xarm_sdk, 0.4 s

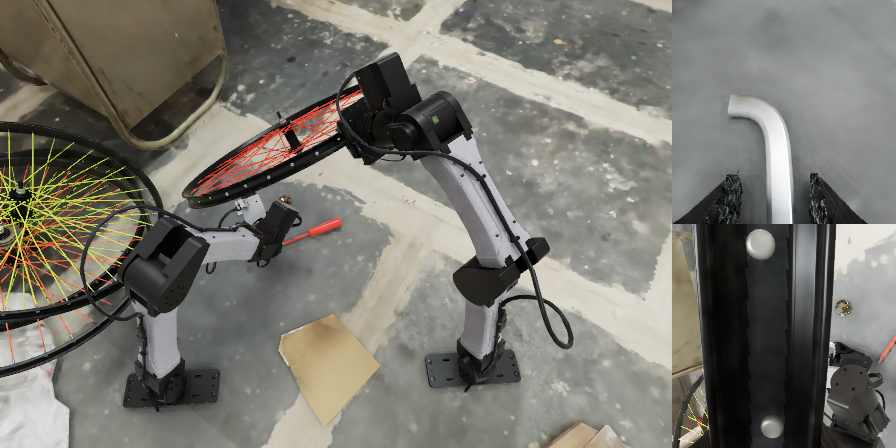R 367 -73 376, 58 42 -70, -57 -41 -71, 26. L 402 166 13, 71 34 -62, 42 -91 -1, 35. Camera -158 -33 959, 50 -2 -87, -6 -100 -2
right.set_servo_cartesian([366.9, -72.8, 376.0, -134.6, 0.0, -54.2])
right.set_gripper_position(233)
left.set_servo_cartesian([402.1, 166.4, 13.3, -178.7, -51.4, 23.8])
left.set_gripper_position(316)

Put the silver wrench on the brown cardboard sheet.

right.set_servo_cartesian([372.7, -68.8, 390.7, -130.5, -0.2, -54.2])
right.set_gripper_position(190)
left.set_servo_cartesian([399.5, 162.6, -0.4, -178.7, -49.6, 21.9])
left.set_gripper_position(0)
